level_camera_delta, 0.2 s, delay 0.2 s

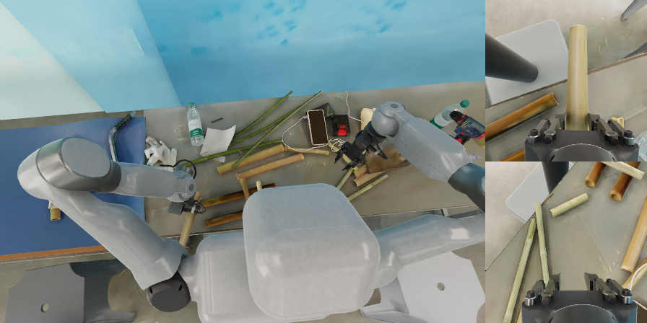R 379 1041 357, -19 96 -18, -69 0 73, 39. L -209 1080 179, -3 99 -15, -97 1 22, 34. Camera 1198, -1 94 34, 100 1 0

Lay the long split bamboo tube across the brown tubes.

R500500500500500500501 L544502522500479500466
